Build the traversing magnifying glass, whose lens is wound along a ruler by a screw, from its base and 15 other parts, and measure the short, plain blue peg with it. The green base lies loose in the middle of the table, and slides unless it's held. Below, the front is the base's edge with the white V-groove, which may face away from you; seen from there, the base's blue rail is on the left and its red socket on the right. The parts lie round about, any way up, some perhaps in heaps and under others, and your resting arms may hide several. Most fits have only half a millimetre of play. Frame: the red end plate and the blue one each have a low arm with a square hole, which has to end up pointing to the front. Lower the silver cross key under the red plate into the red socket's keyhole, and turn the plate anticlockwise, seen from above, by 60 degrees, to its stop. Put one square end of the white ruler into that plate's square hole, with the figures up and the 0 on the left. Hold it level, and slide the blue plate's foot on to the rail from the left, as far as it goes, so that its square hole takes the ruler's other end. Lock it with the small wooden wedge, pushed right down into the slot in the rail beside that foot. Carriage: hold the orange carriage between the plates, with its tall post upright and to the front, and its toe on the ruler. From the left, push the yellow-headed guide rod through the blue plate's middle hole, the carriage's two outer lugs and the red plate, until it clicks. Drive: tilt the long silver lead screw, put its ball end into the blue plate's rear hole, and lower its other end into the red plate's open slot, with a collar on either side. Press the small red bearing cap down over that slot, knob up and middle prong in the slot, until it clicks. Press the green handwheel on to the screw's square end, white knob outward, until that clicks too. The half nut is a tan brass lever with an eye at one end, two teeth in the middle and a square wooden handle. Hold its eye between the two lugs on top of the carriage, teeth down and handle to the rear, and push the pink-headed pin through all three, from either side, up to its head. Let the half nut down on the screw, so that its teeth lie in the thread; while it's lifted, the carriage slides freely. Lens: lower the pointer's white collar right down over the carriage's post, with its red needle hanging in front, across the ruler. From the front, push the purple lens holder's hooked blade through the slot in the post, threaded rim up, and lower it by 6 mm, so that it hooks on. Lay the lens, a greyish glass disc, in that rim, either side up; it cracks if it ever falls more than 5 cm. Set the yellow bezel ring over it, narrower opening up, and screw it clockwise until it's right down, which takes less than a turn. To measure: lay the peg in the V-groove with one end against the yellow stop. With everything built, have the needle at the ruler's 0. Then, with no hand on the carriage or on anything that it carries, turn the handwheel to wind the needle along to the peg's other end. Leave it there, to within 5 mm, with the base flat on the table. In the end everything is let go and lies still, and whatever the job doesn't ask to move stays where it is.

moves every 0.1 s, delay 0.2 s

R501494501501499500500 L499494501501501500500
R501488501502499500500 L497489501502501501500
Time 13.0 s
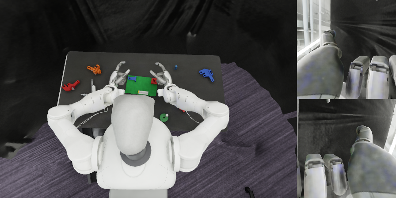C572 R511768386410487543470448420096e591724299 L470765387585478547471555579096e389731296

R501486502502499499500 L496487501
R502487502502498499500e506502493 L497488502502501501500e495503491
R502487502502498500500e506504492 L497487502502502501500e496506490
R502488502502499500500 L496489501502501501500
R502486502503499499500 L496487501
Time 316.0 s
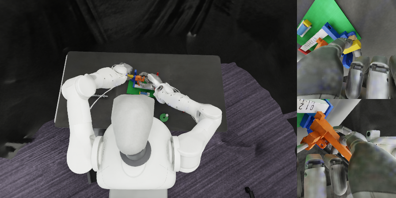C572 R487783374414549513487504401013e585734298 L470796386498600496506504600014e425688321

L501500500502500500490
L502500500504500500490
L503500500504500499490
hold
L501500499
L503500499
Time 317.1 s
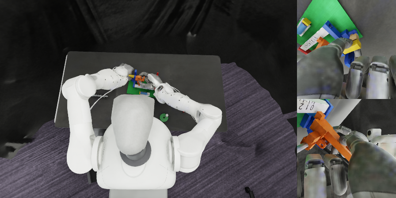C572 R487783374414549513487504401013e585734298 L472796386499600500506500600014e426688321

L504500499
L503500499
L503500499
L503500499
L503500499
L503500499
L503500499
L503500499
L503500499
L503500499
L503500499
L503500499
L503500499
L503500499500500500518
L503500499500500500518
L503500499500501499514
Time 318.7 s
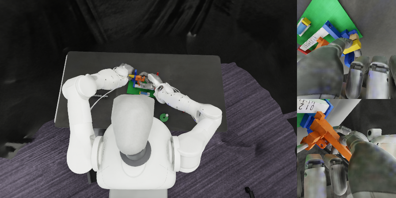C572 R488783374414549514487504401013e585734298 L472796386499600501505499600014e426688321

hold
hold
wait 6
R501500500500500500520
R501500500500500500520
R500500500500500500513
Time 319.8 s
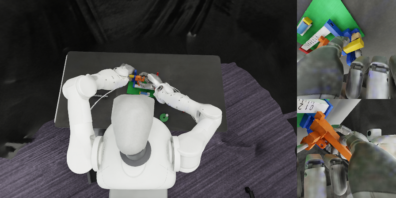C572 R487783374414549513487504401014e585734298 L474796386500600501506499600027e426688321

hold
hold
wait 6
L500494500500500500506
L500488500500500500506
L501486500
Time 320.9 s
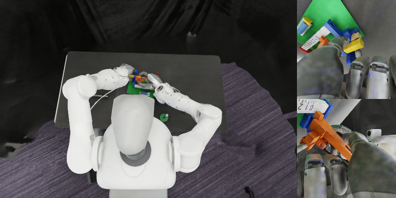C572 R487783374414549513487504401027e585734298 L473796386499600501506499600028e426687321

L500486500
L500488500
R503497500 L495492498
R505494500 L490496495
R506493500 L488497494
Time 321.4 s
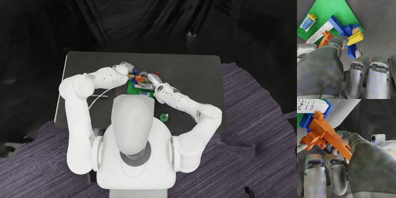C572 R487783374414549513487504401027e585734298 L473789385499600501507499600032e424683320

R507493499 L488497493
R507493499 L488497494
R506493500 L488497494
R506493500 L488497494
R504496500 L493498496
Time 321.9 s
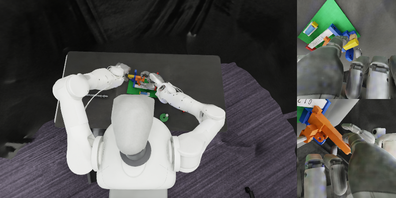C572 R491779373414549513487504401027e589732297 L467788382499600501506500600032e420679318

R507497500500501501500 L494499496
R512497500499502502500 L491499495
R514497501498503502500 L488499494
R514497501498503502500 L489499494
R514497501499503503500 L489499494e498493497
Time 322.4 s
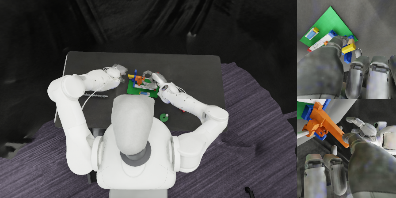C572 R495777373413547514485503401027e591730295 L462787379499600501506499600032e416677316

R514497501499503503500 L489499494e498493497
R514497500499503502500 L490499494
R511498500499502502500 L491499495
R511498501498502502500 L491501496
R513497501498503502500 L490502495
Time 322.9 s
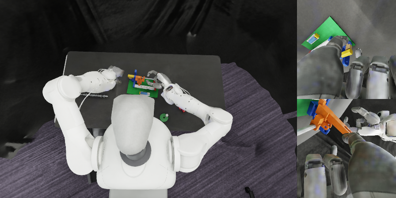C572 R502776373412544518480500402028e595729291 L456787376499600501506499600032e413675314

R514497501499503502500 L489503494
R514497501499503502500 L489503494
R514497500499503502500 L489503494
R514497500499503502500 L489502494
R514497501498502502500 L489502494
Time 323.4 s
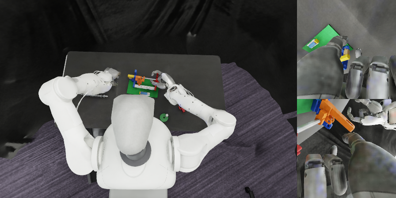C572 R509774374411541522475496403028e598727288 L450788373499600501506499600032e410674313

R512497501498502502500 L491502495
R512497500499503502500 L491503495
R513497500499503502500 L490503495
R513497501499502502500 L490503494
R513497501499502502500 L490503494
